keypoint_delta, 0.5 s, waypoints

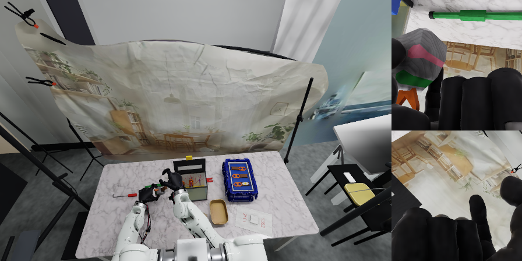R -217 944 547, -97 10 22, -23 -1 -97, 28, tips -17 -137 197, -5 -169 191, -30 -137 94, -13 -136 82, 2 -128 80. L -299 1199 575, 68 65 33, -31 -15 94, 41, tips -39 139 190, -29 184 186, -29 139 86, -18 136 76, 1 131 70. Camera 1337, -1 71 70, 100 2 0

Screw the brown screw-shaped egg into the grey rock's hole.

R500500500502500505500500496t500500500i500500500 L485537579470565383417547417t499500500i500500500l500500500
